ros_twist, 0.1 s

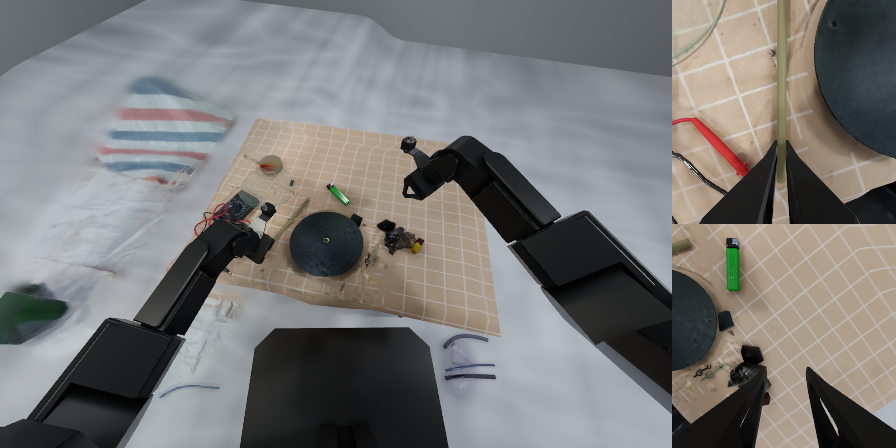R 600 -184 114, 27 22 -94, 64 -77 0, 45. L 482 212 15, 32 -20 -93, -54 -84 0, 9. Base. Camera 215 26 592, 50 -1 -86, -1 -100 0

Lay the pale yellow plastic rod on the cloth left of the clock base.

right_twist: {linear: {x: 0.000, y: 0.000, z: 0.000}, angular: {x: 0.00, y: 0.00, z: 0.00}}
right_gripper: {position: 0.046}
left_twist: {linear: {x: 0.005, y: 0.000, z: 0.004}, angular: {x: 0.00, y: 0.00, z: 0.00}}
left_gripper: {position: 0.030}
cmd_vel: {linear: {x: 0.000, y: 0.000}, angular: {z: 0.00}}
